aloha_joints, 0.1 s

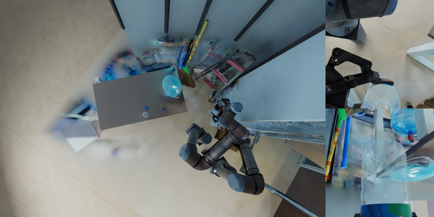R joints 134 -84 124 -191 -49 -19, 198 408 228, 2 93 -36, -100 2 0, 53. L joints 106 -122 100 -67 -90 7, 193 404 309, 0 0 -100, -16 99 0, 50. Camera -272 614 1488, 6 9 -99, 82 -58 0
[1.850, -2.121, 1.737, -1.174, -1.565, 0.131, 0.57, 2.340, -1.465, 2.160, -3.330, -0.850, -0.337, 0.60]

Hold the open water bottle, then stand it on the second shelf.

[1.926, -2.071, 1.562, -1.058, -1.564, 0.207, 0.58, 2.340, -1.465, 2.160, -3.330, -0.851, -0.337, 0.15]
